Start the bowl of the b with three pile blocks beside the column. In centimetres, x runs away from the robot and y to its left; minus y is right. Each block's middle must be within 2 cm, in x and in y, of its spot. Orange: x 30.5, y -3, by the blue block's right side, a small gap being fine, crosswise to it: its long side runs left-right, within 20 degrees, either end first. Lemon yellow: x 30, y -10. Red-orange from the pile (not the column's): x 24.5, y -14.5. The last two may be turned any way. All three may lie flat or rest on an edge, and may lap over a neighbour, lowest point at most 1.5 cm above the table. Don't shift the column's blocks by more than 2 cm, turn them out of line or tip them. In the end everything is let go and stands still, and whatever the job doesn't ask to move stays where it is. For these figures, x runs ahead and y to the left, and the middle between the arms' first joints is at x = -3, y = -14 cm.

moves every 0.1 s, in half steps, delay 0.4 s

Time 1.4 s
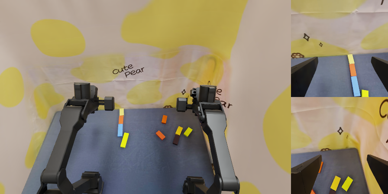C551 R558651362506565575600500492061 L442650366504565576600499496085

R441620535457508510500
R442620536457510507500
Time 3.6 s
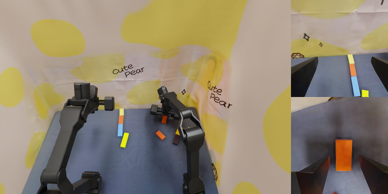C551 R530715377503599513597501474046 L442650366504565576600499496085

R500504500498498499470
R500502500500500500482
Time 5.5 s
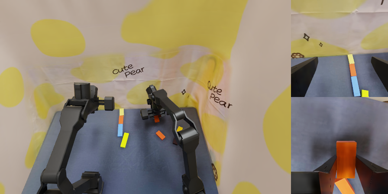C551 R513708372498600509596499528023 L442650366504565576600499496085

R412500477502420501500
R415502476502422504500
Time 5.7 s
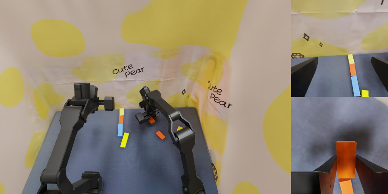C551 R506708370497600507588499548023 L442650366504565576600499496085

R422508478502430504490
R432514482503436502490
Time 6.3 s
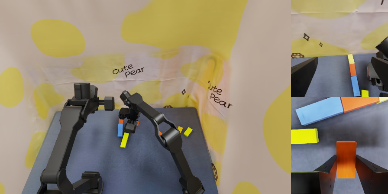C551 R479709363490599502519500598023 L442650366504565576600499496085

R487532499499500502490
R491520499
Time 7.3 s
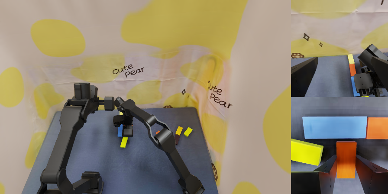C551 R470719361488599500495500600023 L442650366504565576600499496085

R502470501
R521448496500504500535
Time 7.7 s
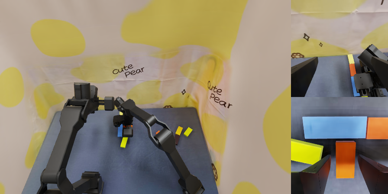C551 R470719361488599500495500600042 L442650366504565576600499496085

R616474491498528496500
R633496489498532496500
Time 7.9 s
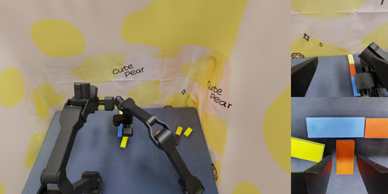C551 R471716361488599500495500600045 L442650366504565576600499496085

R633504489499532495500
R633506489497530494500
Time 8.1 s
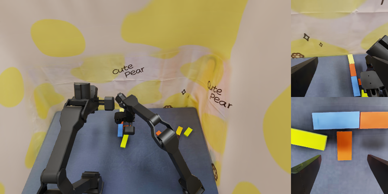C551 R476709360489599499499500600076 L442650366504565576600499496085

R633506489499530495500
R633504489499530495500
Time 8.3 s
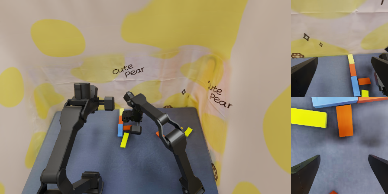C551 R488707359490600499509501600076 L442650366504565576600499496085

R634504488499532495500
R633504489499532495500
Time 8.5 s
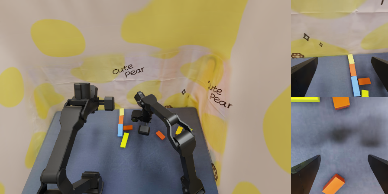C551 R502707358492600500520502598075 L442650366504565576600499496085

R634506488499530495500
R631504490500530496500
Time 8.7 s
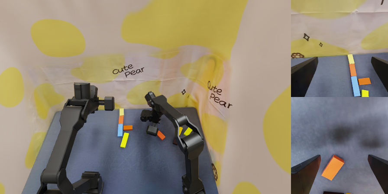C551 R515708357494600500531502595075 L442650366504565576600499496085

R628502491500528496500
R606502492500524496500
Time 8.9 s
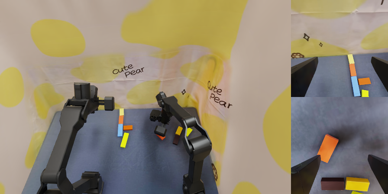C551 R525708357495600500539502592075 L442650366504565576600499496085

R587502493500520496500
R554502494501512498500
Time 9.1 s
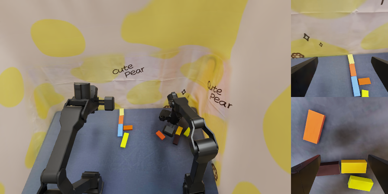C551 R542708355497600500551502586075 L442650366504565576600499496085

R536500498500508500500
R516500500
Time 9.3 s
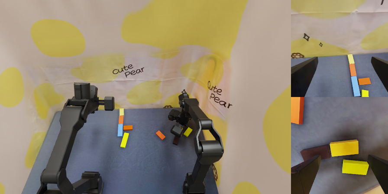C551 R554709355499600500559501581075 L442650366504565576600499496085

R504498500
hold
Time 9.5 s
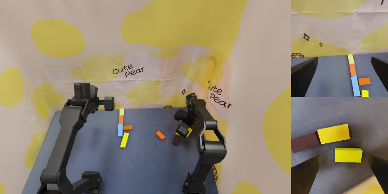C551 R560709354500600500563500578075 L442650366504565576600499496085

hold
R499510502
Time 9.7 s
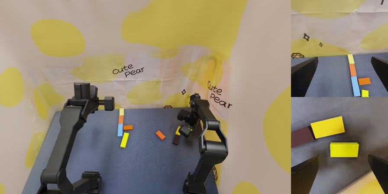C551 R564709354500600500566500575075 L442650366504565576600499496085

R499522502503498499500
R499536502
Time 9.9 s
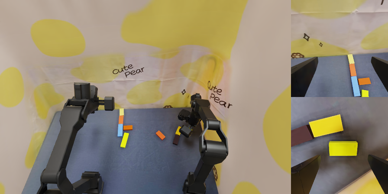C551 R565709354500600500566500575075 L442650366504565576600499496085

R499542502
R499536502
R500530500
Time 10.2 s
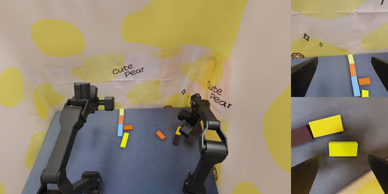C551 R565710354500600500566500575075 L442650366504565576600499496085

R500520500
R499514497
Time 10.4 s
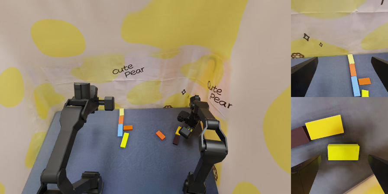C551 R565714354500600501566499575075 L442650366504565576600499496085

R500506500500500500469
R500504500500500500469
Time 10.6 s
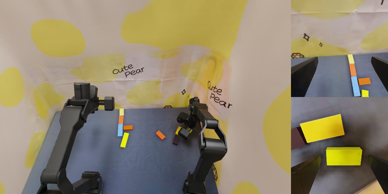C551 R565717354500600501566499575075 L442650366504565576600499496085

R500502500500500500482
R500500500500500500494
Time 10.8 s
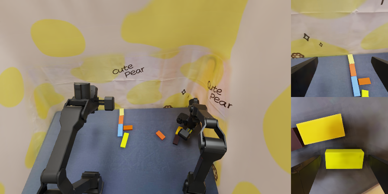C551 R565719354500600501566499575075 L442650366504565576600499496085

R500500500500500500494
R500500500500500500494
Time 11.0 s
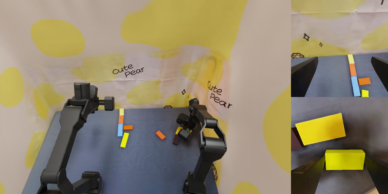C551 R565719354500600501566499575057 L442650366504565576600499496085

R500486500500500500504
R500472500
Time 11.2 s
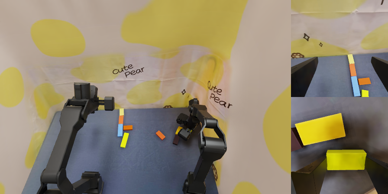C551 R565719354500600501566499575052 L442650366504565576600499496085

R475448499
R451434501
R405452505499502502500
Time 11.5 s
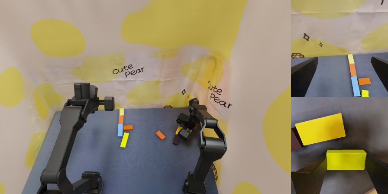C551 R565719354500600501566499575052 L442650366504565576600499496085

R374476506
R357494507
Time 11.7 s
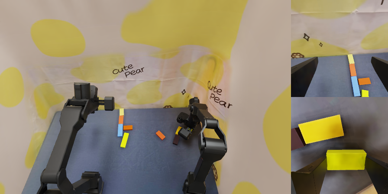C551 R564716354501600501565499576052 L442650366504565576600499496085

R356496509501502503500
R357498507501504503500
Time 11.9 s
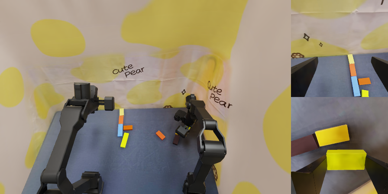C551 R558710354501600501565499576052 L442650366504565576600499496085

R357496507
R363498506499504502500
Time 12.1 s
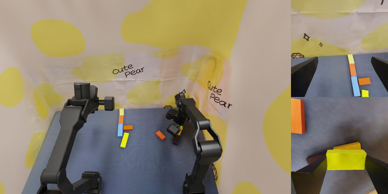C551 R548708355500600500566499575052 L442650366504565576600499496085

R364498507
R379502506
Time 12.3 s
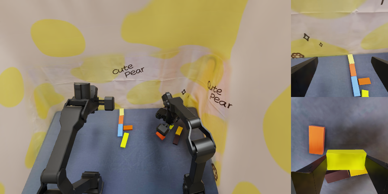C551 R530708356500600501566499575052 L442650366504565576600499496085

R390504506500502500500
R416522505
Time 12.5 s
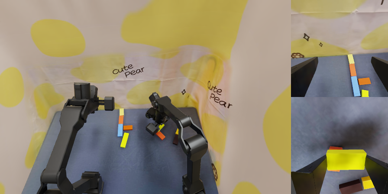C551 R516708357500600501567500574052 L442650366504565576600499496085

R434534506499504502500
R466544503
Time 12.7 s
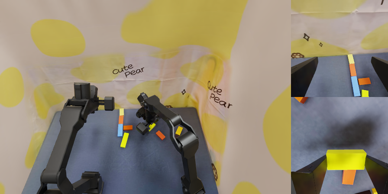C551 R503708357500600501568500573052 L442650366504565576600499496085

R486546501
R500534500
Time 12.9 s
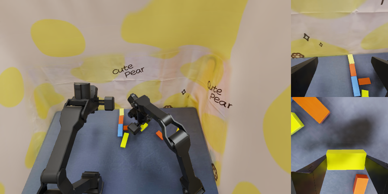C551 R493709357500600500568500573052 L442650366504565576600499496085

R500524500
R500510500
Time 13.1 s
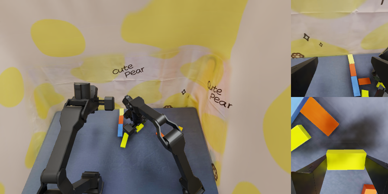C551 R487713358500600500569500572052 L442650366504565576600499496085

hold
hold
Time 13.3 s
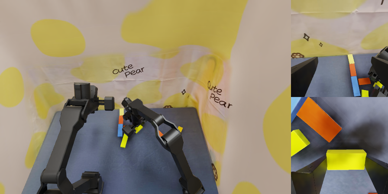C551 R486717358500600500569500572052 L442650366504565576600499496085

hold
R503502499500498500518
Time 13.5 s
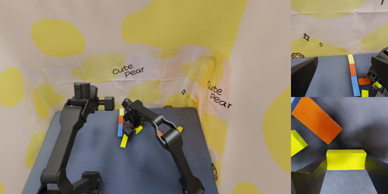C551 R486719358500600500569500572052 L442650366504565576600499496085

R500500500500500500518
R500488500500500500511
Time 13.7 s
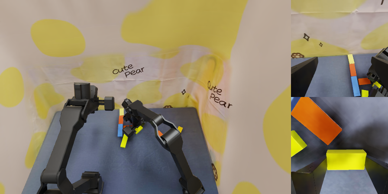C551 R486720358500600500569500572052 L442650366504565576600499496085

R500474500
R514452496500500500478
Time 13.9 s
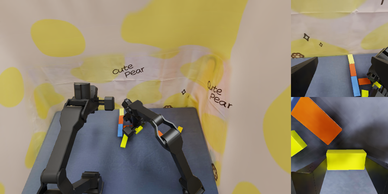C551 R486720358500600500569500572052 L442650366504565576600499496085

R527434493502502501480
R569450480500504500490
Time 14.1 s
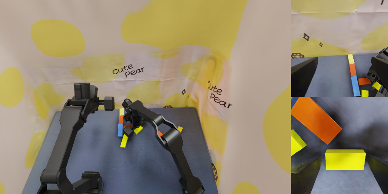C551 R487720358500600500569500572072 L442650366504565576600499496085

R605476471501506498509
R617500466501508498500
